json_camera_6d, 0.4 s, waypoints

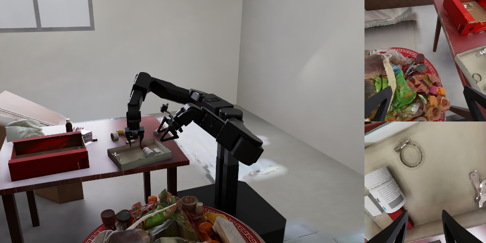R -255 125 1746, 0 94 33, -98 6 -16, 47. L -93 60 1429, -78 63 7, -19 -34 92, 99. Base. Camera 803, 0 -94 -34
{"right": {"position": [-0.255, 0.125, 1.746], "rotation": [0.174, 0.326, -0.929, -0.985, 0.062, -0.162], "gripper": 0.047}, "left": {"position": [-0.093, 0.060, 1.429], "rotation": [-0.601, -0.702, -0.381, -0.194, -0.335, 0.922], "gripper": 0.099}, "base": [0.000, 0.000, 0.000]}

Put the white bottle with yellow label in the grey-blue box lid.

{"right": {"position": [-0.290, 0.095, 1.817], "rotation": [-0.239, 0.323, -0.916, -0.971, -0.085, 0.223], "gripper": 0.049}, "left": {"position": [-0.093, 0.060, 1.429], "rotation": [-0.601, -0.703, -0.380, -0.193, -0.333, 0.923], "gripper": 0.099}, "base": [0.000, 0.000, 0.000]}
